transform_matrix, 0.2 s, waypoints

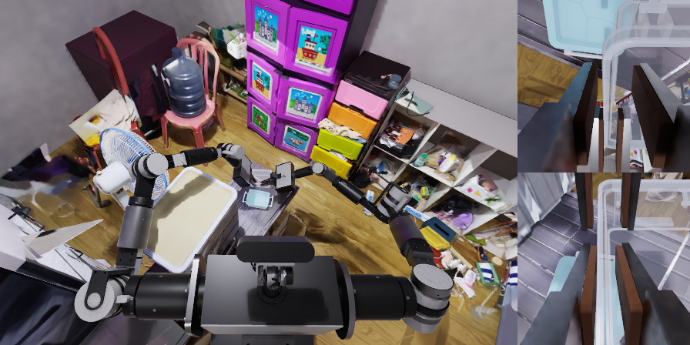R 586 3 159, 4 85 -53, 100 -5 0, 9. L 590 47 159, -2 -47 -88, 100 -5 0, 18. Camera -146 41 1333, 56 -1 -83, 0 -100 1
right matrix: 0.024 0.999 0.040 0.586 0.529 -0.047 0.847 0.003 0.848 0.001 -0.530 0.159; gripper: 0.009
left matrix: 0.042 0.999 -0.023 0.590 0.880 -0.048 -0.472 0.047 -0.472 -0.001 -0.881 0.159; gripper: 0.018

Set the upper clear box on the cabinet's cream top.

right matrix: 0.024 0.999 0.040 0.587 0.529 -0.047 0.847 0.003 0.848 0.001 -0.530 0.159; gripper: 0.000
left matrix: 0.042 0.999 -0.024 0.589 0.880 -0.048 -0.472 0.050 -0.472 -0.001 -0.881 0.169; gripper: 0.028
